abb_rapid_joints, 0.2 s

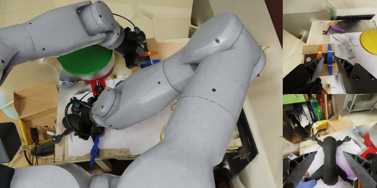R joints -5 -58 -46 -112 80 7 -17, 303 38 65, 23 59 -78, 94 -35 1, 73. L joints 6 -99 34 -42 -74 21 -36, 487 -183 111, 6 -49 -87, -100 -4 -5, 33. Camera -19 -193 876, 44 3 -90, -8 -99 -7
T_ROB_R: MoveAbsJ [-5.2,-57.7,-45.7,-112.2,79.8,6.6,-17.1], vmax, fine, tool0;
T_ROB_R: g_MoveTo 73.1;
T_ROB_L: MoveAbsJ [6.2,-99.4,34.3,-42.3,-74.0,21.4,-36.3], vmax, fine, tool0;
T_ROB_L: g_MoveTo 33.0;

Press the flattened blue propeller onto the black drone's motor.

T_ROB_R: g_MoveTo 73.7;
T_ROB_L: MoveAbsJ [6.4,-99.4,34.2,-42.2,-74.1,21.3,-36.2], vmax, fine, tool0;
T_ROB_L: g_MoveTo 33.2;
